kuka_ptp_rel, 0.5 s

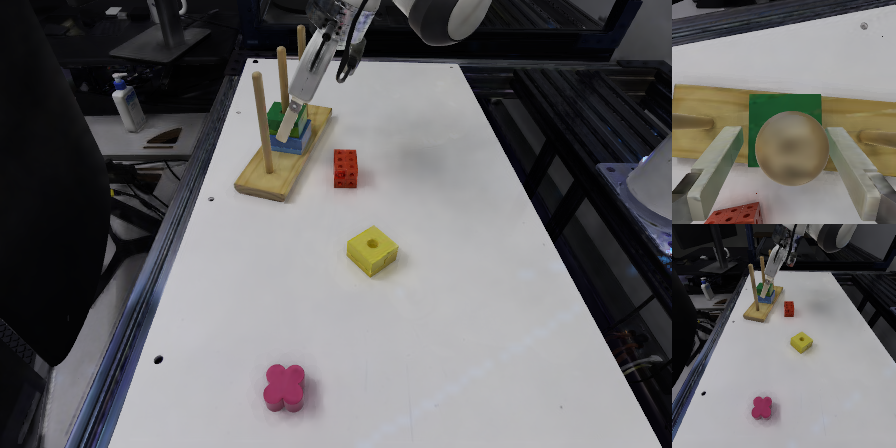R joints -41 30 23 -124 -57 174 89, 626 -135 68, 41 -8 -91, -19 -98 0, 76. Camera 563 449 416, -2 -69 -72, -100 1 3

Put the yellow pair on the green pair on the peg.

PTP_REL {A1 -23.25, A2 -13.53, A3 25.39, A4 -14.38, A5 15.59, A6 -1.38, A7 -17.74}
GRIP(77.3)
